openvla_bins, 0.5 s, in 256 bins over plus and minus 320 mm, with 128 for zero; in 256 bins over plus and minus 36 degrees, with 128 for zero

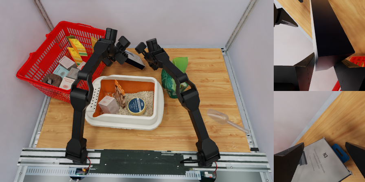R 46 -223 1134, -33 -25 91, 65 64 41, 85. L -100 -230 1067, 26 -11 96, -68 68 26, 31. Camera 945, -2 -50 -86

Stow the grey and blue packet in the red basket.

128 128 129 128 128 128 255 128 127 125 129 128 129 75
